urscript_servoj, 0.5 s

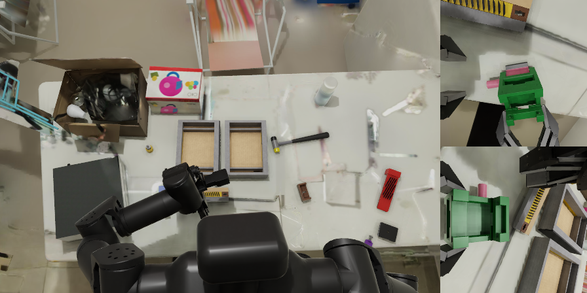R joints 15 -45 68 -125 -31 16 -51, 141 -37 60, 64 30 -71, 43 -90 0, 66. L joints -29 35 -66 -117 -15 86 -83, 211 85 86, -47 -27 -84, -83 -20 52, 40. Camera 36 23 1308, 33 0 -94, -3 -100 -1
servoj([0.2560, -0.7780, 1.1799, -2.1783, -0.5467, 0.2843, -0.8909]) # right
rq_move(97) # right
servoj([-0.5002, 0.6050, -1.1513, -2.0486, -0.2605, 1.4977, -1.4446]) # left
rq_move(160) # left

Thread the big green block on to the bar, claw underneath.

rq_move(195) # right
servoj([-0.5376, 0.7304, -1.1903, -2.1450, -0.3542, 1.3406, -1.3027]) # left
rq_move(96) # left
